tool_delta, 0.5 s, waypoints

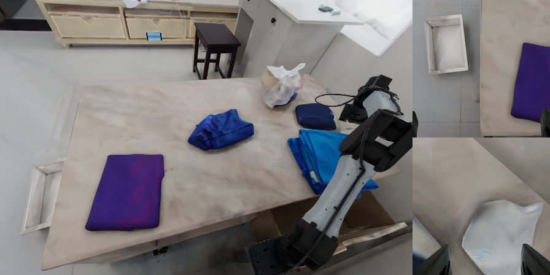R 717 486 501, 61 76 24, 70 -36 -62, 55. L -382 255 128, -12 88 46, 96 -1 27, 98. Camera 1011, 10 80 59, 99 -12 0

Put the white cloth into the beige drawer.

R487494513500496498501 L500500500500500500500
